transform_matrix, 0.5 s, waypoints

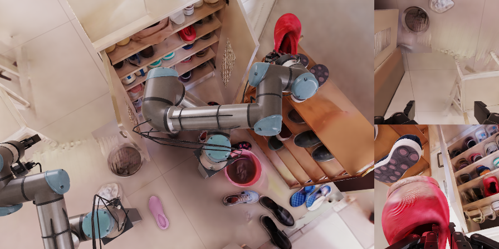R 156 -651 1067, 65 -42 -63, 58 81 6, 17. L 379 356 986, 47 -1 -88, 2 100 0, 87. Camera -148 -45 1979, 25 -16 -95, -53 -85 0
right matrix: -0.487 0.581 0.652 0.156 0.407 0.811 -0.420 -0.651 -0.773 0.061 -0.632 1.067; gripper: 0.017
left matrix: -0.883 0.024 0.468 0.379 0.023 1.000 -0.008 0.356 -0.468 0.004 -0.884 0.986; gripper: 0.087

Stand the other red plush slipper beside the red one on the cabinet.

right matrix: -0.587 0.343 0.733 0.271 0.202 0.939 -0.277 -0.516 -0.784 -0.015 -0.621 1.075; gripper: 0.000
